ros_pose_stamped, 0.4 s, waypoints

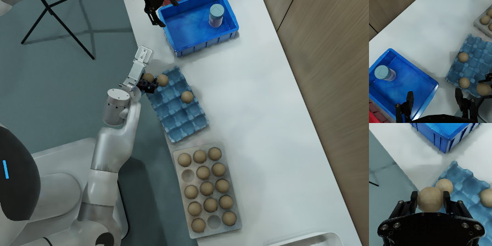R 472 238 110, 40 50 -77, 78 -63 0, 40. L 582 363 262, 46 -45 -77, -71 -71 0, 71. Camera 470 -191 1230, 7 22 -97, 96 -29 0
right_pose: {position: {x: 0.4724, y: 0.2378, z: 0.1102}, orientation: {x: -0.848, y: -0.406, z: -0.308, w: 0.148}}
right_gripper: {position: 0.0397}
left_pose: {position: {x: 0.5825, y: 0.3629, z: 0.2624}, orientation: {x: 0.867, y: -0.361, z: 0.317, w: 0.129}}
left_gripper: {position: 0.0710}

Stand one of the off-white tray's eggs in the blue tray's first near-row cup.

right_pose: {position: {x: 0.4734, y: 0.2370, z: 0.1035}, orientation: {x: -0.848, y: -0.405, z: -0.309, w: 0.147}}
right_gripper: {position: 0.0334}
left_pose: {position: {x: 0.5824, y: 0.3631, z: 0.2624}, orientation: {x: 0.867, y: -0.361, z: 0.318, w: 0.129}}
